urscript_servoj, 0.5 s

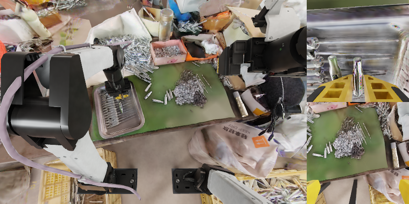R joints -14 76 97 -83 -5 -11, 271 -221 306, 48 -3 -88, -2 -100 2, 94. L joints -3 113 76 -56 1 -19, 345 151 23, -4 0 -100, 27 -96 -1, 11. Camera 56 7 550, 44 0 -90, 0 -100 0
servoj([-0.2396, 1.3257, 1.6933, -1.4504, -0.0788, -0.1925]) # right
rq_move(0) # right
servoj([-0.0543, 1.9661, 1.3321, -0.9793, 0.0103, -0.3260]) # left
rq_move(224) # left

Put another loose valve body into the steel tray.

servoj([-0.0462, 1.9518, 1.3261, -0.9698, 0.0011, -0.3490]) # left
rq_move(234) # left
